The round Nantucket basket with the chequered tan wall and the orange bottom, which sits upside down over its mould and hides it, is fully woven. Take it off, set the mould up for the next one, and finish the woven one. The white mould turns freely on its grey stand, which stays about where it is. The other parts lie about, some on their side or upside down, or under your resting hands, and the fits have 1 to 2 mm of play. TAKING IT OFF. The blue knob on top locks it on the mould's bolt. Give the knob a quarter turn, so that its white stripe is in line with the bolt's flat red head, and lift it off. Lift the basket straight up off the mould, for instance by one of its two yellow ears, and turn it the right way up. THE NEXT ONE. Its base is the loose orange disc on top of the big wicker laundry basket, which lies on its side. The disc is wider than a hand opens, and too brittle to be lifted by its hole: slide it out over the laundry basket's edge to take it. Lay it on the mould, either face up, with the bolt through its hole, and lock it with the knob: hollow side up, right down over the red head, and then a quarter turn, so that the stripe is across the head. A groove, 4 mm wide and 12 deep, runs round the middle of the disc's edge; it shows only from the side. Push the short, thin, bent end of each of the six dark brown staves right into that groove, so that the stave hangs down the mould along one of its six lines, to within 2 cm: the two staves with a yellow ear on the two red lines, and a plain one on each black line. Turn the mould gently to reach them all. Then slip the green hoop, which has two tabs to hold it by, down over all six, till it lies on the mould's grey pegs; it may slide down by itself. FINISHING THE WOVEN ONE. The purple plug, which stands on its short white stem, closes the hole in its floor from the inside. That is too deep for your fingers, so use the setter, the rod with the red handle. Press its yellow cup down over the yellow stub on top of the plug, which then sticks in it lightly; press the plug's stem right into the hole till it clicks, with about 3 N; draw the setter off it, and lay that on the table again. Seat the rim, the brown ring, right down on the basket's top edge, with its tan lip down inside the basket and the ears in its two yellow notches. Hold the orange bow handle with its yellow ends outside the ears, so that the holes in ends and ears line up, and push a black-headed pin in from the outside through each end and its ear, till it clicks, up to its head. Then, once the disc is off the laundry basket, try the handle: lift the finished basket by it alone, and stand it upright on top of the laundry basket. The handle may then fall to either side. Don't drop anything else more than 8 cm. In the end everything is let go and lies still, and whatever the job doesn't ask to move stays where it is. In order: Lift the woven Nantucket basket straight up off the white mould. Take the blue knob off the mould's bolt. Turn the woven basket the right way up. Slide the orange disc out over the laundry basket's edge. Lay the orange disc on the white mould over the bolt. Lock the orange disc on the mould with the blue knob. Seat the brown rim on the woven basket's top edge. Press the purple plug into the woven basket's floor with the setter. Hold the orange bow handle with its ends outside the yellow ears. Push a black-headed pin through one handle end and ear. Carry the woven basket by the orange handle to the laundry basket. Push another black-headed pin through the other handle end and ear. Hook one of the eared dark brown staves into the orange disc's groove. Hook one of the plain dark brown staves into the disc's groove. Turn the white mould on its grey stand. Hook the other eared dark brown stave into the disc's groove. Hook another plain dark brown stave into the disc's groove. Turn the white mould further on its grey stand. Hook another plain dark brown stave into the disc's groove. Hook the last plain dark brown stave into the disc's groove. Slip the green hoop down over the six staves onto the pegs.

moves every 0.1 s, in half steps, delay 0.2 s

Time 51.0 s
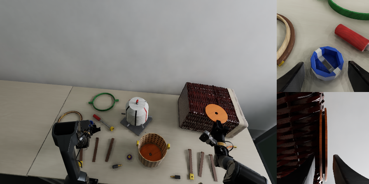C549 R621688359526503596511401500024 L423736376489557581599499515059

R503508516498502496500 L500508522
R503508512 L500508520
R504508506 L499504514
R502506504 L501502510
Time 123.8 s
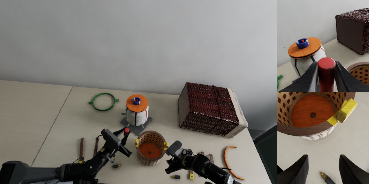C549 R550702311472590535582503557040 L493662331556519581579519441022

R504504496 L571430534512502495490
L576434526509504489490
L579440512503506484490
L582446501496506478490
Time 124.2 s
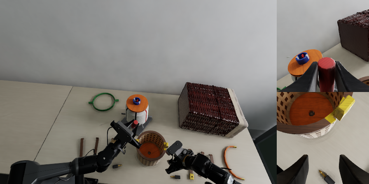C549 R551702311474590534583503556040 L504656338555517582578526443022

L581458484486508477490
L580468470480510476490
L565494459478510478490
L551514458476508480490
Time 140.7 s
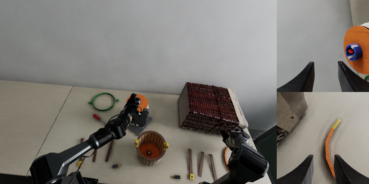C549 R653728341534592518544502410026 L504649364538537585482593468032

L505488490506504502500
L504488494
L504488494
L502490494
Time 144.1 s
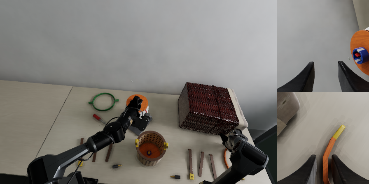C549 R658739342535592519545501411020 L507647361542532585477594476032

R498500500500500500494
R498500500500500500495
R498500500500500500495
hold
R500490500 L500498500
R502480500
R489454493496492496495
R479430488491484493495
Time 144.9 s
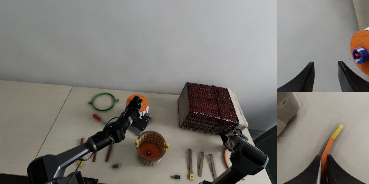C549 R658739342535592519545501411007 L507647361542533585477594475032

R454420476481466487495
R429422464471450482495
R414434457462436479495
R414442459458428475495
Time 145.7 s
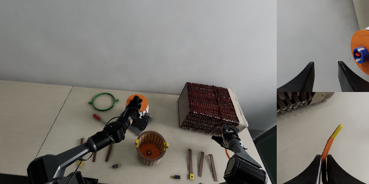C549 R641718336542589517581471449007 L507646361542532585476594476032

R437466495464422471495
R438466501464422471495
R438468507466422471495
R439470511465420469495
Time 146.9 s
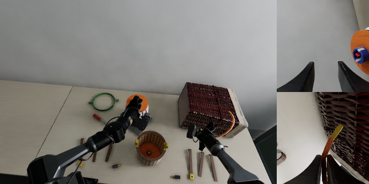C549 R606702346546579541533442575007 L507646361542532585476594476032

R401466544485420461495
R397468542487420461495
R389468541489420461495
R383466539493420460495
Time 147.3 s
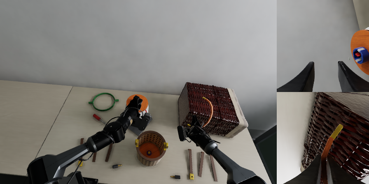C549 R590696354538574555485447583007 L507646361542532585476594476032

R374466536497420460495
R368464535499420460495
R358464531503418462495
R352462526507418461495
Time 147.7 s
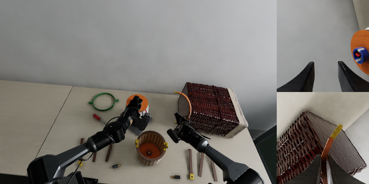C549 R571691360525570566439458568007 L507646361542532585476594476032

R351462518511420463495
R355464514513424465495
R384470507512440473495
R412478503510456479495
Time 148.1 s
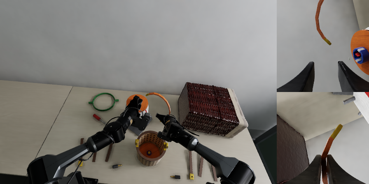C549 R547686364506565576409472531007 L507646361542532585476594476032

R452486500507474487495
R478492500504488494495
R492496499502494498495
R494496498
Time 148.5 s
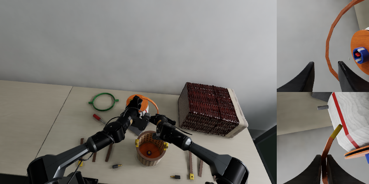C549 R534683365494561579402480508007 L507646361542532585476594476032

R494498498
R496498498
R496498498
R496498500
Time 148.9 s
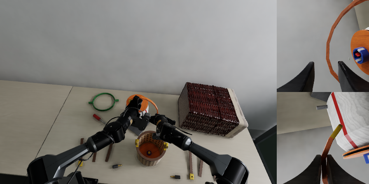C549 R534683365493561579402481507007 L507646361542532585476594476032

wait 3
L500502504
L503504510500500498500
L506510522500502496500
L511516533499506492500
L515522541500506494488
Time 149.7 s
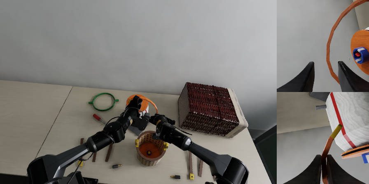C549 R533683365493561579402481506007 L507646361542532585477594476032

L517524537498506496488
L515524533498506498494
L510518521
L511512517
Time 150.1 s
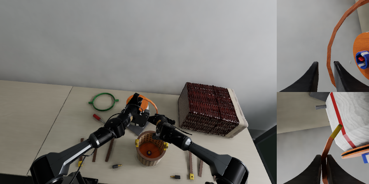C549 R533683365493561579402481506007 L508648366545531584480595476020

L511510517
L512512521
L512512521
L509508515
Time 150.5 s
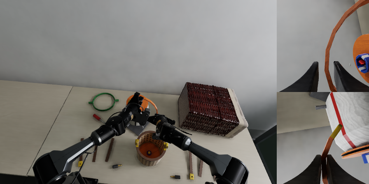C549 R533683365493561579402481506007 L509650369546531583480595475020

L509508513
L509508515
L507508513
L505506510
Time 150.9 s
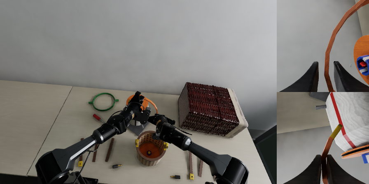C549 R533683365493561579402481506007 L510651371546531583480595475020

L505506508
L504504506
L504504506
L502506506
L502506506
L502504504
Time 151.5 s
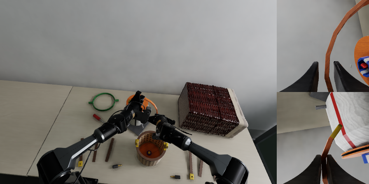C549 R533683365493561579402481506007 L511651371546531583480595475020

hold
hold
hold
hold
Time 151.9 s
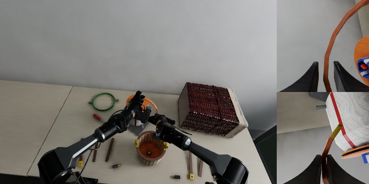C549 R533683365493561579402481506007 L511652372547531583480595475020

L498500500
L496500500500500498500
L494500502
L494500502
L494502500
L496502498
L496504496
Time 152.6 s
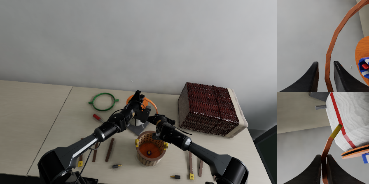C549 R533683365493561579402481506007 L510651373547531583481595476020

L498504496
L498504496
L498502496
hold
hold
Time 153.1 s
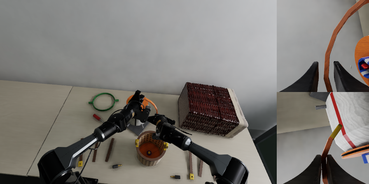C549 R533683365493561579402481506007 L510652373547531583481595475020

hold
hold
hold
L500500500500500500480
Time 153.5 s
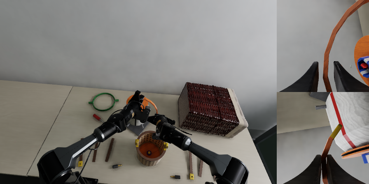C549 R533683365493561579402481506007 L510652373547531583481595475020

L500502502500500500480
L500502502500500500494
L500502500500500500494
L500502500500500500494
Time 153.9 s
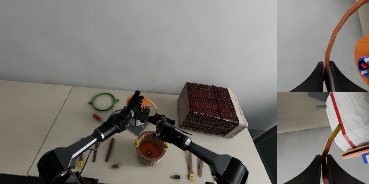C549 R533683365493561579402481506007 L510652373547531583481595475007

hold
R500500500500500500514
R500500500500500500514 L500500500
R499494492500500500510
R501488484
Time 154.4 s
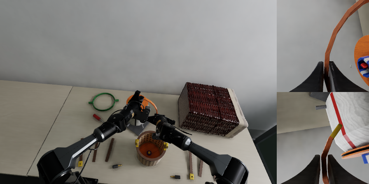C549 R533683365493561579402481506014 L510652373547531583481595475007

R509480467498502502500
R520472454496506502500
R548498446485522511506
R572530444473534518506
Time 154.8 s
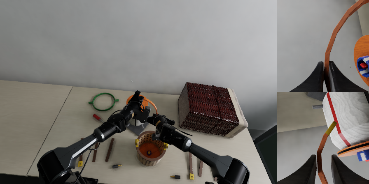C549 R532680362491560579402480504019 L510652373547531583481595475007

R594570440462550529506
R605592437455562538500
R602604426451570542505 L502506494493498493494
R593606414451572544500 L503516486485494485494
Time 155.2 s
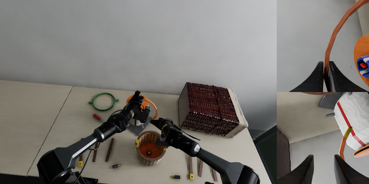C549 R542684354497569572407472523027 L510652373547531583481595475007

R580604401451572542506 L506538469467488468494
R572602392449572542500 L506558453450482458494
R559600379449574540500 L503576442438474451494
R548600372449574538500 L501582434432470447494
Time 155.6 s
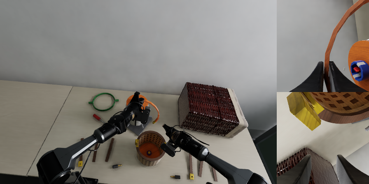C549 R556700341504585552431465563034 L511655370548534581491594466007

R535596361447576536500 L498588426428464448494
R527592355447576534500 L498588422426462450494
R518584354448574532500 L496586422430462457494
R514576354450572528500 L492584426437464465494
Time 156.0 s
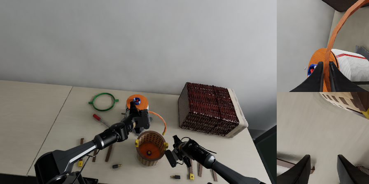C549 R564715322502596527468475591035 L512668359547549573523574436007

R509556383459558519500 L492572444454472476494
R503540411469546515500 L491560463469480484494
R502522448481528510500 L494542480483488491494
R502512470488516505500 L497528490492494497494
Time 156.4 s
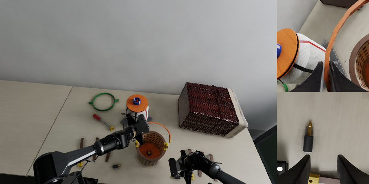C549 R566725301494600504503496600035 L511680348545562564547545424007

R501506482492510503500 L502516494
R501504486494508502500 L504510496
R501504486494506502500 L502508496
R501504486494506502500 L502508498
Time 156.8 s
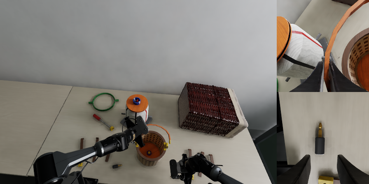C549 R566727298492600500510501599035 L510684346544564563551539424007

R501504488496504500500 L502508498
R501502492 L502508498
L502506498
L502504498
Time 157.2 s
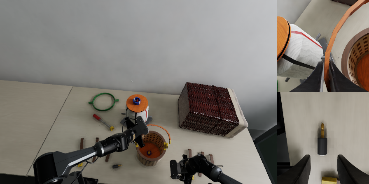C549 R566727297491600499513502599035 L510684346544564563551539424007

hold
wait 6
R498508500
R498514500
R494530500500500500495
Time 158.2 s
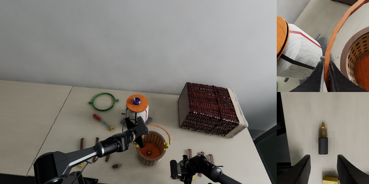C549 R566727297491600499513502599035 L510685346544565562551539423007

R492538503500498502495
R492534505
R493530507
R492528505
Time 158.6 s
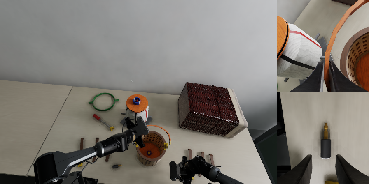C549 R566731296491600498513503599031 L510685346544565562551539423007

R494526504
R494524504
R496522504
R496520504
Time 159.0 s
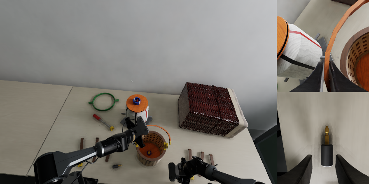C549 R565736295491600497514504599031 L510685346544565562551539423007

R496520502
R496516502
R498512504
R498506504
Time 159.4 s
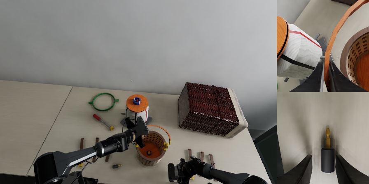C549 R565738295491600497514504599031 L510685346544565562551539423007

R498504504
R498504502
R500504502
hold
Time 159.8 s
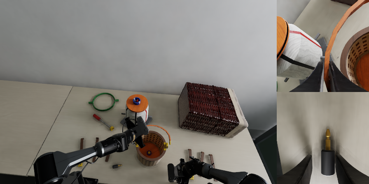C549 R565739295491600498514504599031 L510685346544565562551539423007

hold
hold
hold
R500500500500500500470
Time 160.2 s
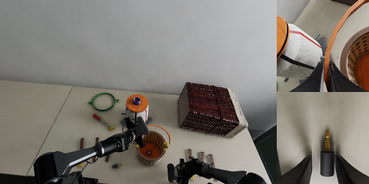C549 R565740296491600498513503599031 L510685346544565562551539423007

R500498500500500500470
R500498500500500500485
R500500500500500500485
R500500500500500500485
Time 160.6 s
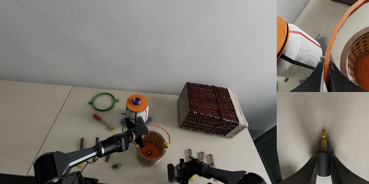C549 R565740296491600498513503599016 L510685346544565562551539423007

hold
R498488500
R498476500
R493444517502498504490
R489416533505494508490
R487390565511490517490
R491376587518486521490
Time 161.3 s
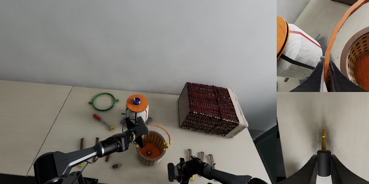C549 R564735296489599498512503599016 L510685346544565562551539423007

R500368604522488524490
R509366614524494524490
R518382603522498520490
R523398588519502517490
